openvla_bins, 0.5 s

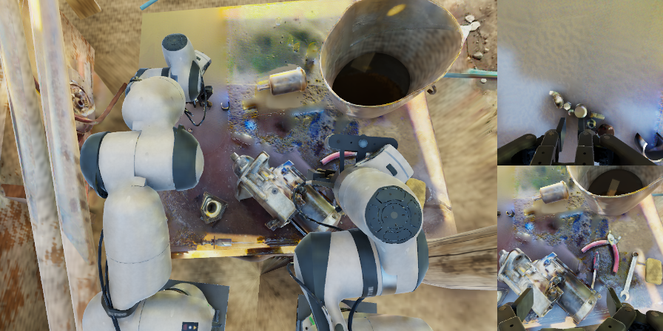R 203 20 779, 7 -12 99, 100 8 -6, 89. L -186 -225 1267, 3 30 95, 99 -15 1, 19. Camera 1139, -3 -32 -95

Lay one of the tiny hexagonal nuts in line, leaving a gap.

128 128 128 128 128 128 254 127 124 130 128 128 128 53
